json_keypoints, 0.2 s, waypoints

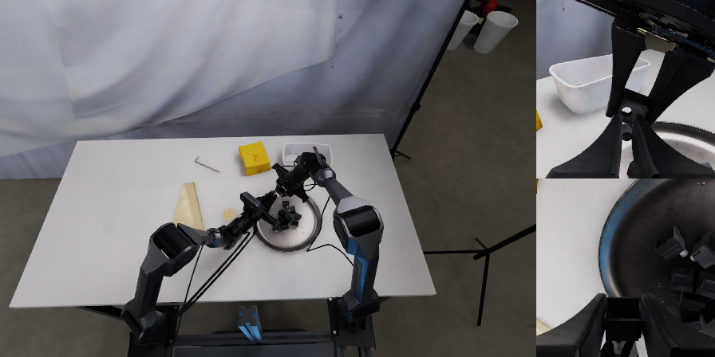R 402 -121 115, 12 37 -92, -71 -62 -34, 26. L 375 -85 119, 69 -71 -13, -72 -70 0, 7. Camera -117 -44 1026, 53 -3 -85, -6 -100 0
{"right": {"points": [387.9, -165.6, 225.5, 418.1, -107.0, 122.7, 385.7, -135.3, 107.2]}, "left": {"points": [291.6, 0.1, 134.4, 365.0, -94.6, 119.4, 384.2, -76.0, 119.2]}}

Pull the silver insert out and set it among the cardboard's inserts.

{"right": {"points": [387.9, -165.8, 225.4, 409.0, -115.0, 118.3, 394.8, -127.4, 111.5]}, "left": {"points": [277.4, 22.2, 141.7, 353.5, -68.1, 118.6, 367.7, -53.9, 118.5]}}
